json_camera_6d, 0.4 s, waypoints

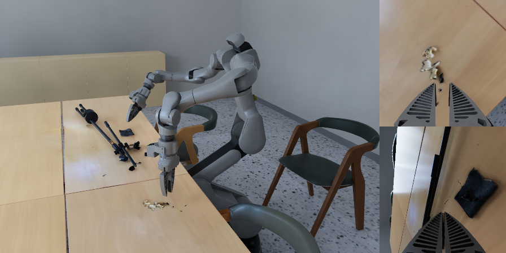R -395 -44 2222, -44 85 -29, 42 48 77, 1. L -95 276 1477, -2 94 34, 48 -29 83, 31. Base. Camera 831, 0 -94 -34
{"right": {"position": [-0.395, -0.044, 2.222], "rotation": [-0.794, -0.211, 0.570, 0.423, 0.482, 0.767], "gripper": 0.001}, "left": {"position": [-0.095, 0.276, 1.477], "rotation": [-0.879, -0.177, 0.442, 0.476, -0.286, 0.832], "gripper": 0.031}, "base": [0.000, 0.000, 0.000]}

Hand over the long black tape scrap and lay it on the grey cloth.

{"right": {"position": [-0.412, -0.038, 2.282], "rotation": [-0.783, -0.220, 0.582, 0.439, 0.469, 0.767], "gripper": 0.001}, "left": {"position": [-0.092, 0.301, 1.486], "rotation": [-0.882, -0.169, 0.439, 0.470, -0.296, 0.831], "gripper": 0.031}, "base": [0.000, 0.000, 0.000]}
